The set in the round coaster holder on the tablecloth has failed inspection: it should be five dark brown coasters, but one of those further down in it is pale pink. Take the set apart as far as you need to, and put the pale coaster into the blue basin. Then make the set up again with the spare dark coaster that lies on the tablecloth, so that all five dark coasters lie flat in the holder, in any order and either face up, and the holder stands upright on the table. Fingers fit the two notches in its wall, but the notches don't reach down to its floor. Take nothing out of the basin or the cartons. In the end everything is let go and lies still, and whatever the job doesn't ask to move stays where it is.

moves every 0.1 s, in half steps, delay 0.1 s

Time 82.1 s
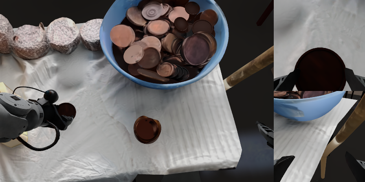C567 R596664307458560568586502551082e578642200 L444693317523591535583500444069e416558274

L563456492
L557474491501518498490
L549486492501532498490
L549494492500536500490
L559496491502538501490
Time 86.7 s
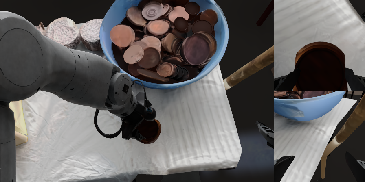C567 R596664307458560568586502551082e578642200 L513691304540591486468500405069e459561290

hold
hold
L498502499500500500514
L498502499500500500514
L498500499500500500510
hold
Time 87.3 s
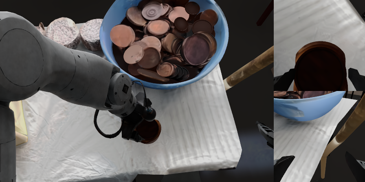C567 R596664307458560568586502551082e578642200 L513691304540591486468500405080e459560290

hold
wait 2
L492486504
L487472507
L477448507
L470432503
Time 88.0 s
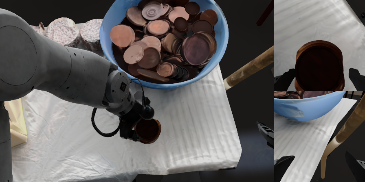C567 R596664307458560568586502551082e578642200 L511688304540591486467499405081e458558289

L475444505
L486464506
L493484502
L497496501
hold
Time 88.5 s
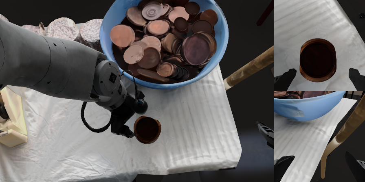C567 R596664307458560568586502551082e578642200 L507678304540591486468500405081e454549285

hold
hold
hold
hold
hold
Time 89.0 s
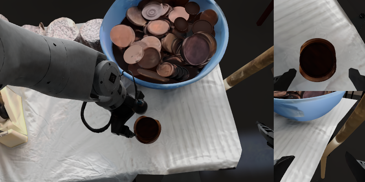C567 R596664307458560568586502551082e578642200 L507678304540591486468500405081e454549285

hold
hold
hold
hold
hold
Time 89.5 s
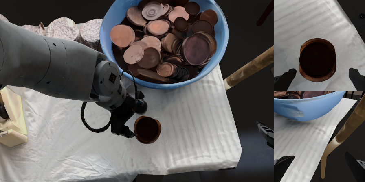C567 R596664307458560568586502551082e578642200 L507678304540591486468500405081e454549285

hold
hold
hold
hold
hold
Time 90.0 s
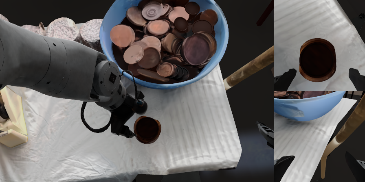C567 R596664307458560568586502551082e578642200 L507678304540591486468500405081e454549285

done
